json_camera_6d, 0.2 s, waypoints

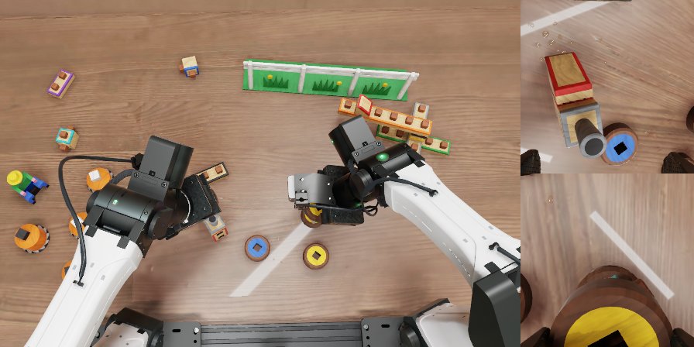R 115 62 844, -36 31 88, -3 -95 32, 51. L -106 56 763, 25 3 97, 86 -47 -21, 58. Camera 903, 0 -33 -94
{"right": {"position": [0.115, 0.062, 0.844], "rotation": [-0.934, -0.085, -0.347, -0.031, -0.948, 0.317], "gripper": 0.051}, "left": {"position": [-0.106, 0.056, 0.763], "rotation": [-0.443, -0.884, 0.147, 0.860, -0.466, -0.208], "gripper": 0.058}}

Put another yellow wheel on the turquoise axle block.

{"right": {"position": [0.112, 0.059, 0.844], "rotation": [-0.934, -0.086, -0.346, -0.028, -0.950, 0.311], "gripper": 0.009}, "left": {"position": [-0.106, 0.056, 0.763], "rotation": [-0.443, -0.884, 0.146, 0.860, -0.465, -0.209], "gripper": 0.058}}
